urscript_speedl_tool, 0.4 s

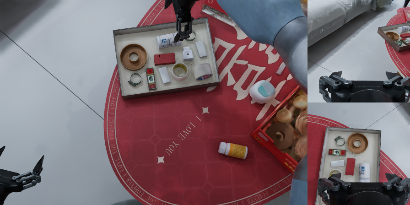R 44 957 467, -25 97 -6, -22 0 97, 103. L -329 972 128, 20 59 78, 97 -3 -23, 104. Camera 1101, 0 97 25, 100 0 0

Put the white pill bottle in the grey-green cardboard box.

speedl(in_tool([0.008, -0.028, -0.002, 0.01, 0.00, 0.00]), a=5) # right
rq_move(1) # right
speedl(in_tool([0.000, 0.000, 0.000, 0.00, 0.00, 0.00]), a=5) # left
rq_move(0) # left
